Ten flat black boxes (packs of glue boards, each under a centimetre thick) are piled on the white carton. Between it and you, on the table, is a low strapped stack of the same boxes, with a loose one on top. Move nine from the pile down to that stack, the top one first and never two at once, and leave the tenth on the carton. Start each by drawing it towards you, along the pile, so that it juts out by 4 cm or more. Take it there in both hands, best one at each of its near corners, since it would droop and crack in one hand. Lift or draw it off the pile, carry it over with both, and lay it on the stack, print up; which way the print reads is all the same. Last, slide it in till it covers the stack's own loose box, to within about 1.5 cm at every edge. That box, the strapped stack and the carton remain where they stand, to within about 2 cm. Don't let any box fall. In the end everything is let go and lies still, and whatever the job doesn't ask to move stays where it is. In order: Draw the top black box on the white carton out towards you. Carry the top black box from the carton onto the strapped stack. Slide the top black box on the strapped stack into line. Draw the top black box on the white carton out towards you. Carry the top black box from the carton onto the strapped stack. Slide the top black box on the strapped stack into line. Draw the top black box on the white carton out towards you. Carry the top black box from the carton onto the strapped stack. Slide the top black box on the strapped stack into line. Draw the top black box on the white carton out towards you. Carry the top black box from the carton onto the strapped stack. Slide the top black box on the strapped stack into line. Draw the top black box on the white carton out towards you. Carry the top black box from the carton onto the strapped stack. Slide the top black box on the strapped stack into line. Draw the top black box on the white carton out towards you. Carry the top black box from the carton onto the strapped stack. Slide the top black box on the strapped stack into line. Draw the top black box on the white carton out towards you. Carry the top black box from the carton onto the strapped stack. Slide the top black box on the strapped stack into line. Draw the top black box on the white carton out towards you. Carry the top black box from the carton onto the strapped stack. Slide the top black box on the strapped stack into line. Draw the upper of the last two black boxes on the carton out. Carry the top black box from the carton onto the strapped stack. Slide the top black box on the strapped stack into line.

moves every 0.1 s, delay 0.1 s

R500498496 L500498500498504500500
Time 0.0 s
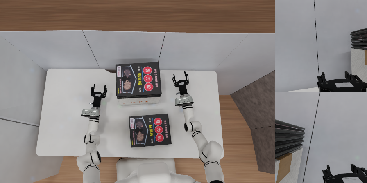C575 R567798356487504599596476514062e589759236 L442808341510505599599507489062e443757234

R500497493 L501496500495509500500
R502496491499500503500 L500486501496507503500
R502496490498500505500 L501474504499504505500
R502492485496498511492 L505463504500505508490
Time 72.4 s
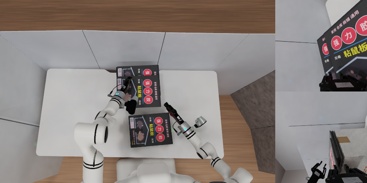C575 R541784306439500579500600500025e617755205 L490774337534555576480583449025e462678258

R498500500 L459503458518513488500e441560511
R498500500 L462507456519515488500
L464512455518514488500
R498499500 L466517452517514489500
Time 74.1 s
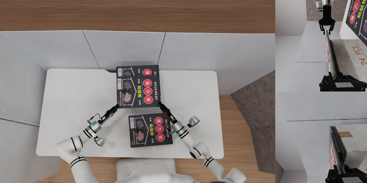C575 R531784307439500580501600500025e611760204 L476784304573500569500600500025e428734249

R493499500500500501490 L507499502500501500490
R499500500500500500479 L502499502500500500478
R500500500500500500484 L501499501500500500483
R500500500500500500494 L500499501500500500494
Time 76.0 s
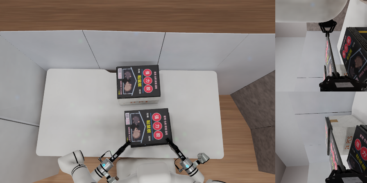C575 R543791253437501577500600498007e617747175 L494791249571501571500600498007e428753228

R514549476 L514548473e509525448
R508548488 L507546486499499501494
R503533497 L503531494
R500519501 L501519498
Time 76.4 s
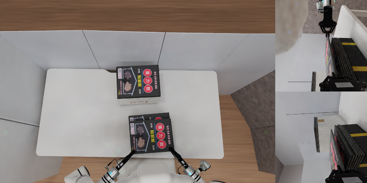C575 R547807245436503577501600496007e611754178 L498807242571502571500600496007e432762212

R500508502 L500508500
R500502501 L500502499
hold
hold
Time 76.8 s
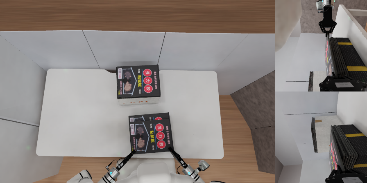C575 R547811245436503577501600497007e607757180 L498811241570503571500600496007e434763208

hold
R501502501500501500520 L501502500500501500520
R501504501500502500520 L501504500500502500520
R500505501500501500515 L500505499500501500515
R500506500 L500505498
R498503485 L504503485
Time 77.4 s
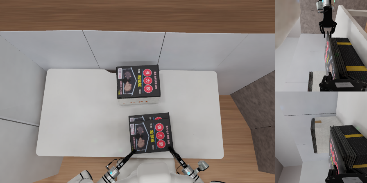C575 R547812246437503578501600497025e605758179 L498812242571502570500600497025e435764206

R495500471 L507500472
R496501471 L507499473
R500501481e489500488 L503500482
R501501490499500500475e492499491 L501500490500500500474
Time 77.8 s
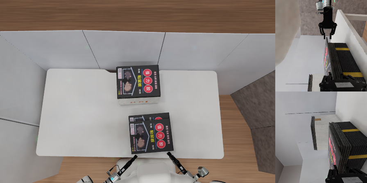C575 R545812236436502577500600497025e602759177 L500812233571503570500600497025e436765201

R502502496499501500475 L501500495500500500474
R500501507500501500487 L500500507500500500487
R498501517 L499500516e492497510
R498500526 L497500526e490496517
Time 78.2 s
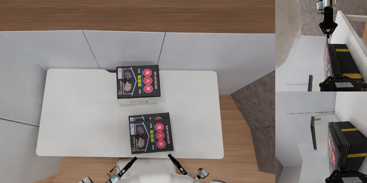C575 R545812238438503578500600497000e601759176 L500812234571502571500600496000e436765202

R499500529 L497500530
R500500523 L498500525
R500500516 L498500518
R501501508 L499500508
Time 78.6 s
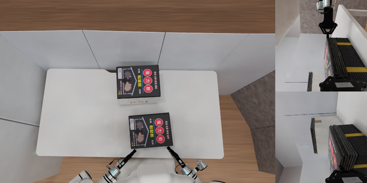C575 R545812247438502578500600497000e603759178 L499812243571502571500600496000e434763207

R501501502 L499501503
R501501500
hold
R502501499
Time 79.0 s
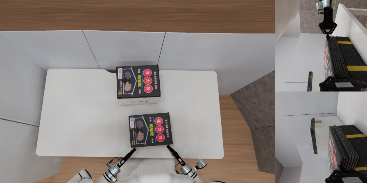C575 R545812249437502578500600497000e603759179 L499812245571502570500600497000e433763209

R502502499
hold
hold
hold
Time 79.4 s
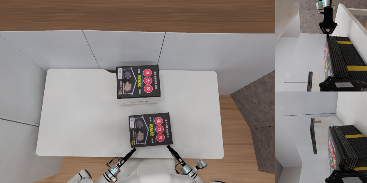C575 R545812248437503578500600497000e604758178 L499812245571503570500600496000e432763210

hold
R500493498 L500493498
R500486495 L500486495
R502482496 L498474504
R503481500 L497466513
R503477508500499500514 L496460534500501499514
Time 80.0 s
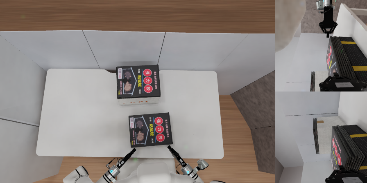C575 R545807248438503578500600497000e608755176 L498805245571503571499600496000e429759215

R503474515500500500507 L498458550500501499507
R503475522500500500512 L498461560501500500508
R502479524500500499507 L500466562500500501500
R501482528501500499516 L501472564497497503511
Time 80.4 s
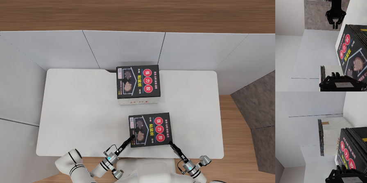C575 R546796256438503578500600496014e615749175 L497788269570504571500600495010e424742237

R499485529501500500511 L501475566494495505509
R498487531501500500507 L502478566491493506506
R498489531 L502480567491492508500
R497490532 L504483567489492508500
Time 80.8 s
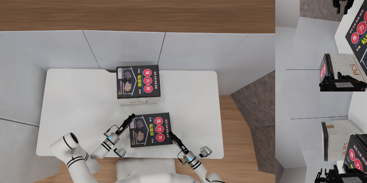C575 R546791267438503578500600497025e618748179 L497781293563517576494598483019e426723252

R497491532501501500500 L505485568489491508500
R496492532 L506487568489490509500
R495493533e501508524 L507490568488490509500e542439510
R495493533502500501500e500508526 L508492569488491509500e547449505
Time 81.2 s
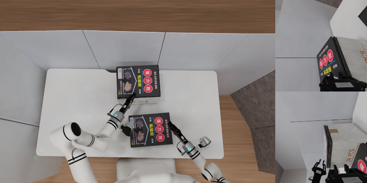C575 R546789281439503579501600497025e619751186 L498778321547539579486592463019e437698260

R494494533 L509493569489491509500
R495497533501501500500 L509497568489491508500
R495496533 L511501566489492507500
R494498530 L510503559492494506500
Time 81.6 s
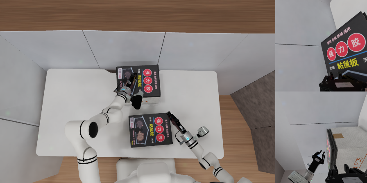C575 R544787296440501580500600499025e618754196 L500778354528559575482580443019e458688262

R494498527 L510504552494496505500
R495499518 L506507535495498504500
R497499512 L503506520497499503500
R499501505 L499506507e498519502
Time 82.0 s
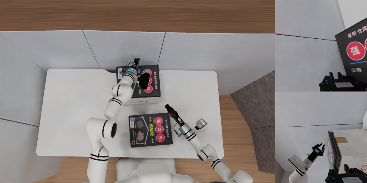C575 R543786304439501580500600499025e617755203 L503778369522565573482576438019e470697264

R499500502 L499503502e493506502
L498501501
L498499501
hold
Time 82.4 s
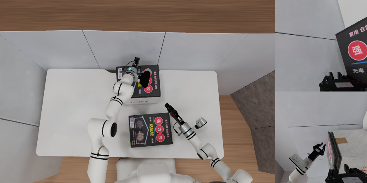C575 R543786305439501580500600499025e617756204 L503780370522566572481575437019e469702264

hold
hold
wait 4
L500506499
L499511498
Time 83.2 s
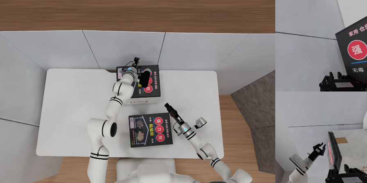C575 R542786305439501580500600499025e616756204 L503780371522565572481576437019e469702264

L499512496
L499509496
L501504491
L501502485
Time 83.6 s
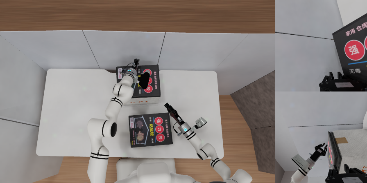C575 R542786305439501580500600499025e616756204 L502783368521566572482575437019e470700264

L502499479
L502500473
L502500471
L502500471
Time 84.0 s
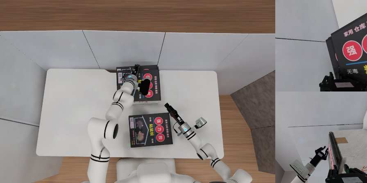C575 R542786305439501580500600499025e616756204 L503784360522566572482575437019e472692262

L501491477
L499484481
L489482482501500499507e506476489
R499500500 L481487479501501499507e501478490
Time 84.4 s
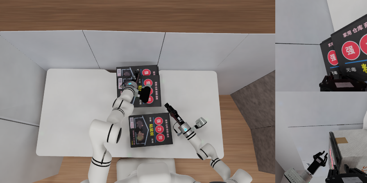C575 R542786305439501580500600499025e616756204 L501779349522565572485576436021e474682258

L471492470507508499500
R498500500 L465491466512509494500
R498500500 L457498461514511491500
R498499500 L459499461516513488500e431540518
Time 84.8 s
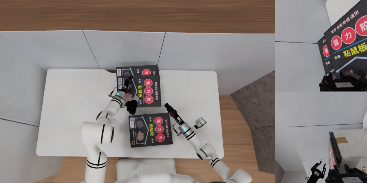C575 R542786305440501580500600499025e616756204 L489775336537551577480586453025e463683259

R498499500 L457505458517513487500
R497499500 L459507457518514487500
R497499500 L462513455518514488500
R498499500 L467518452517515489500
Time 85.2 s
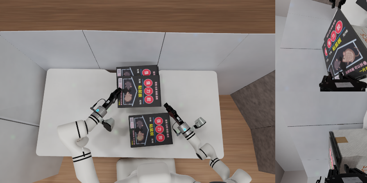C575 R541786305439501580500600499025e616756204 L474775320561520577490598483025e438707259

R498499500 L478524455513512491500
L487527459510509493500
L498521473506505495500
R499500500 L502515484503502497500
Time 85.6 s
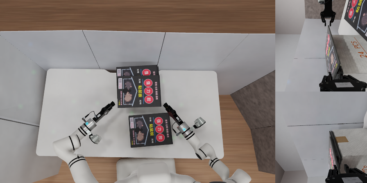C575 R541786305439501580500600499025e616756204 L468785304573502569498600499025e426732249

L502505494
L500502498
hold
hold
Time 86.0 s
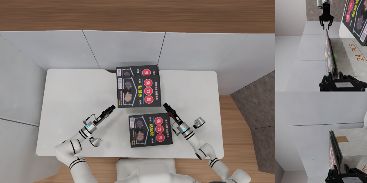C575 R540786305439501580500600499025e614757204 L469786303573500568500600500025e427737246

hold
R488500503501501500500 L512501504
R475500505 L524501507
R471499504 L528499508500502500500
R474498504 L524499508
R484498502500500501490 L514499505500500500489
